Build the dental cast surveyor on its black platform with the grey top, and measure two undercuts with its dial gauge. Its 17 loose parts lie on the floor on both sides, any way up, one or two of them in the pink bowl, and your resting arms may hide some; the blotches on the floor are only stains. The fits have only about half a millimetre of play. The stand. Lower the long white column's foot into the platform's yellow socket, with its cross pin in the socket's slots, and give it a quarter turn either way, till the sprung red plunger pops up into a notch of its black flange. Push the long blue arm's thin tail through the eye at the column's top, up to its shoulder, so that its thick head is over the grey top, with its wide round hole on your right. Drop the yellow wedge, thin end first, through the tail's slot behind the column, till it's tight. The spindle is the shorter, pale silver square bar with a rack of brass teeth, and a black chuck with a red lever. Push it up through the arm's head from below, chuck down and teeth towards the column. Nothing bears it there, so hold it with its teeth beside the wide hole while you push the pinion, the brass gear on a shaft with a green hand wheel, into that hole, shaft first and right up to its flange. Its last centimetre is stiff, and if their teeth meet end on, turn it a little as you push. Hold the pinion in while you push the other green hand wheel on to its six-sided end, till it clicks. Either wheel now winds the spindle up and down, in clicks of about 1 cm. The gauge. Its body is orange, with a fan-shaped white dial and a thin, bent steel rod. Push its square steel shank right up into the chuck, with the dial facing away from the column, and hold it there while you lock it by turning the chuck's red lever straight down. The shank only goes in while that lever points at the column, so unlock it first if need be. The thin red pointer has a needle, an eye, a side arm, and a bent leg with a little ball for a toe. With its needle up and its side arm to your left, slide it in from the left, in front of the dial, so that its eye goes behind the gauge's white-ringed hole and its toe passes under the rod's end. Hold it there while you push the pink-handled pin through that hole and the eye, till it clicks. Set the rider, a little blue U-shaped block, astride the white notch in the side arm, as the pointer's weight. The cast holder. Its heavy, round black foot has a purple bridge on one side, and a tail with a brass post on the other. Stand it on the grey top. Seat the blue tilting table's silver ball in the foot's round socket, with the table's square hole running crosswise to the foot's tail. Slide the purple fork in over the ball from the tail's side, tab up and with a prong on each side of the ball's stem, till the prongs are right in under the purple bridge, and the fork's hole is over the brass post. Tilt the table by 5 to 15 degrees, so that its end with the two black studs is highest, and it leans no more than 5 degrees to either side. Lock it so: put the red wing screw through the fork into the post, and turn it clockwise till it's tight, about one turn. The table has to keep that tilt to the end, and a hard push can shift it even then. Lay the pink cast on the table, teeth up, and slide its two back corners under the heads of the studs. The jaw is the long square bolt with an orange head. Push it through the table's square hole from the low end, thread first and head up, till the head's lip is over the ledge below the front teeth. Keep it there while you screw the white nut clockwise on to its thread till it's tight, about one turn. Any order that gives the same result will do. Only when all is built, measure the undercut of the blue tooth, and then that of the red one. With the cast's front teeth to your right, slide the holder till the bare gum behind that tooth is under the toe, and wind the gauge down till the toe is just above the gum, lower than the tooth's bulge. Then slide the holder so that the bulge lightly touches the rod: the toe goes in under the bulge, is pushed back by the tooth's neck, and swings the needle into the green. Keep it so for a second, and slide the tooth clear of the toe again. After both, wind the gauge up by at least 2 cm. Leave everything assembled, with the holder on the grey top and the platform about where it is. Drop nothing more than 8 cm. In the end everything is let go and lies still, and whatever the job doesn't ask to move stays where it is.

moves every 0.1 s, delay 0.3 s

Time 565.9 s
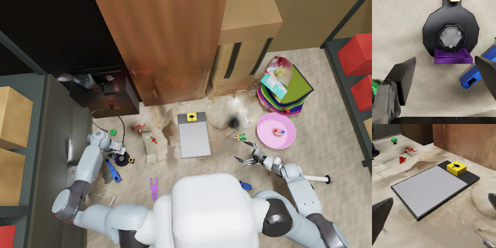C570 R566812326421536549552499585102e628735215 L387843325499600500479500402066e383731245

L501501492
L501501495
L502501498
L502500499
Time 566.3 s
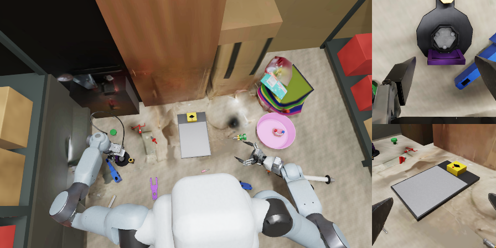C570 R566812326421536549552499585102e628735215 L387843322499600501479500402066e382730243

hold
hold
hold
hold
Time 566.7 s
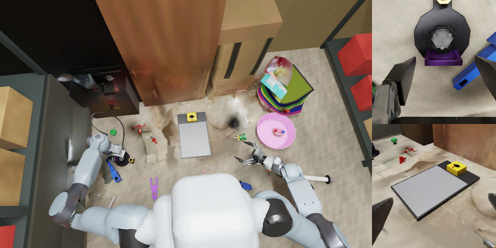C570 R566812326421536549552499585102e628735215 L387843321499600500479500402066e382730243

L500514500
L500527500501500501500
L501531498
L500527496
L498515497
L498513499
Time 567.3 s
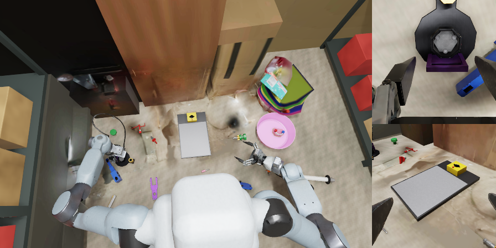C570 R566812326421536549552499585102e628735215 L387849322498600502479502402066e384732244

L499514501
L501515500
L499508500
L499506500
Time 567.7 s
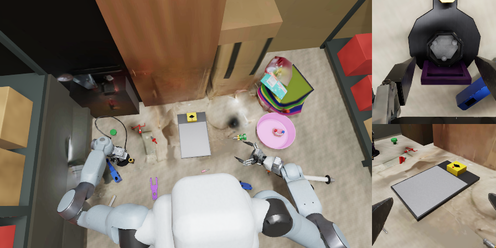C570 R566812326421536549552499585102e628735215 L387856321498600502479501402066e387736245

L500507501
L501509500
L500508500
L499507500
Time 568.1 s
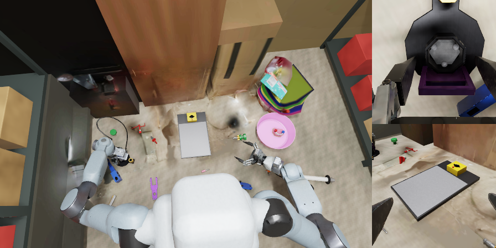C570 R566812326421535549552499585102e628735215 L387860321498600501479501402066e388738246

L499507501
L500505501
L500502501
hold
